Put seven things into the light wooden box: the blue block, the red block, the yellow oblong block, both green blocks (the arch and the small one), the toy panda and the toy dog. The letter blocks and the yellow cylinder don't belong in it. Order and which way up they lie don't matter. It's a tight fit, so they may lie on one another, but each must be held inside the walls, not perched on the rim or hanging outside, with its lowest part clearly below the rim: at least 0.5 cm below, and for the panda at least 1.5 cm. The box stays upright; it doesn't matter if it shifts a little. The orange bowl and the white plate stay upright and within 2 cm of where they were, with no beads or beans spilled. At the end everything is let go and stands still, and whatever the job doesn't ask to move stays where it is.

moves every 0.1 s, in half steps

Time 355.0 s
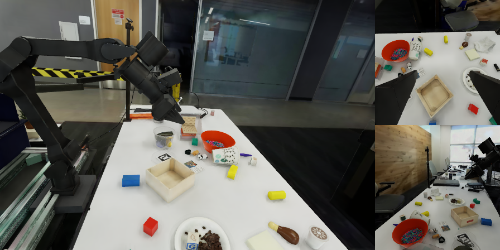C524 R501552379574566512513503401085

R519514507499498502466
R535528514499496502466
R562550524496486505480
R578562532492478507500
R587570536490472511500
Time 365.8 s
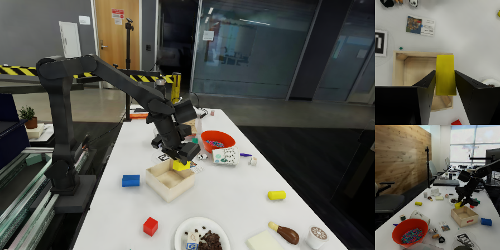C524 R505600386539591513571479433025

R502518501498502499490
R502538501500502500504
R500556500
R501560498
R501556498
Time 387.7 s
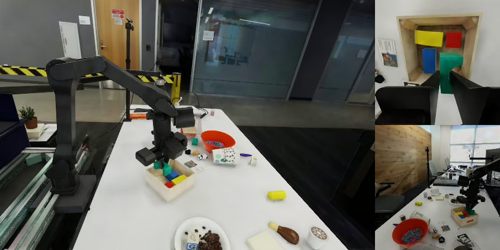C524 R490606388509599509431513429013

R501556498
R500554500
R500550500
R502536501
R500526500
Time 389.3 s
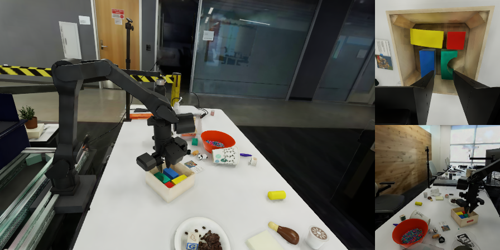C524 R490607388508599509433512427034

R527410546499460493506
R543444569496434489500
R550474583495420487500
R551484585496422485500
R550494587494422484500
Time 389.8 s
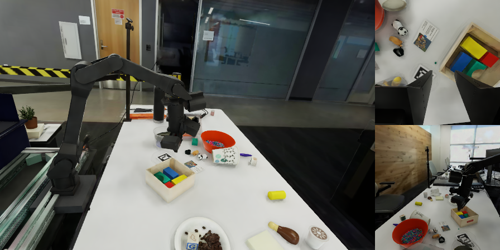C524 R501596406512598513485515402036

R552496586494420484500
R550498583492422483500
R551500581492426483500
R551504585492430483500
R553504591495430482500
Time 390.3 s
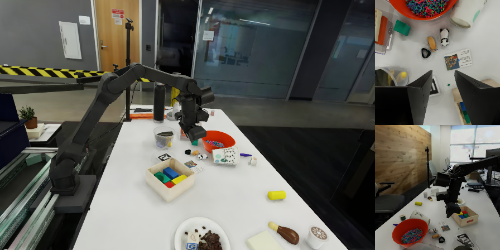C524 R514597428515597518550508414036

R549520580495436482500
R545534574494442484500
R528544544495464491500
R512538521498484495500
R502524505
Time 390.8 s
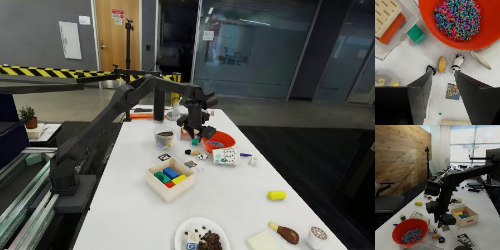C524 R521606440517596521576501435036

R503508499
hold
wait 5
R504526506
R507554508499502502500
R510572511
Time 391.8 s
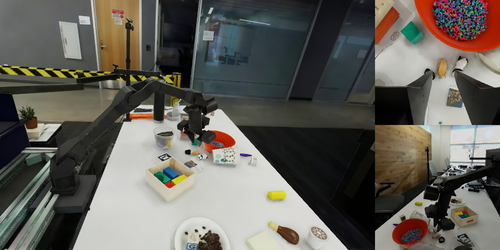C524 R522613441517596521576501435036

R510576511
R508556511
R506538507
R503516504501500498473
R502506501500502500473
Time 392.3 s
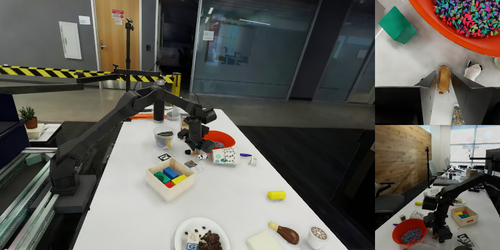C524 R524623443517596521576501435019

R500502500500500500486
R503498499500500500494
R500500500500500500494
R501498498500500500494
hold
